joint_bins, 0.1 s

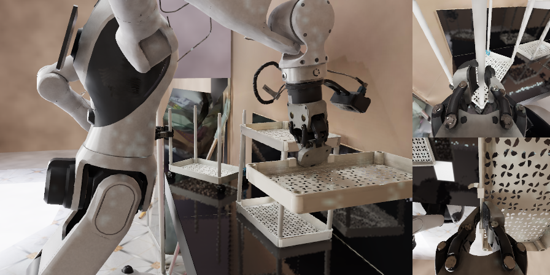R joints -47 36 31 -100 18 -17 58, 222 -614 282, 16 -1 -99, -4 -100 0, 4. L joints 147 -84 -110 -111 97 -36 51, 179 276 189, 90 -44 0, -44 -90 0, 11. Camera -169 -1154 448, 33 93 -19, 94 -33 0

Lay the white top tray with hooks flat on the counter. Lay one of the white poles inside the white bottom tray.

124 116 121 134 122 136 118 0 128 128 128 128 128 128 128 0
